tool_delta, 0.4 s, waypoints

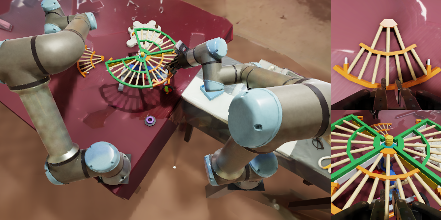R 5 777 659, -60 72 36, 46 -5 88, 14. L -528 890 863, 2 100 2, 16 1 -99, 17. Camera 975, -1 88 47, 100 1 0

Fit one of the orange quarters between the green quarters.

R501502501502501499499 L497496508499498501501
